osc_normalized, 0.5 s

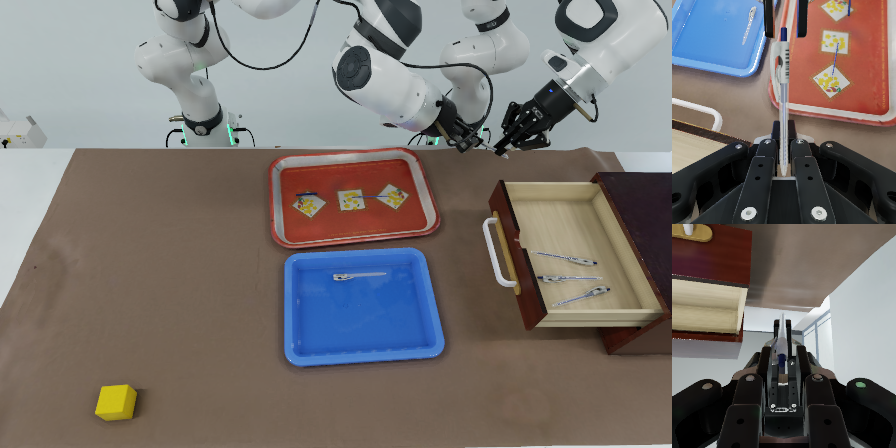R 408 271 289, -20 77 -61, -97 -25 0, 20. L 390 347 242, 16 -59 -79, -97 -26 -1, 9. Camera 1049 -38 875, -59 3 -81, 2 100 2

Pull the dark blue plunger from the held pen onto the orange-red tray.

[0.005, 0.000, 0.002, -0.003, -0.005, -0.002, 1.00, 0.000, 0.000, 0.000, 0.000, 0.000, 0.000, 0.99]
